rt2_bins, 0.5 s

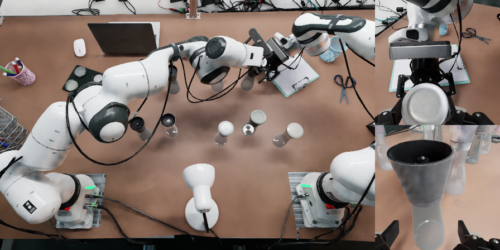R 531 -285 71, -40 74 -54, 88 48 0, 89. L 513 -273 211, 32 -62 -71, -90 -44 -2, 65. Camera -44 18 1044, 32 2 -95, -1 -100 -2

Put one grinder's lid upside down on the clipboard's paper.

0 137 101 165 148 139 138 0 122 122 143 131 88 82 183
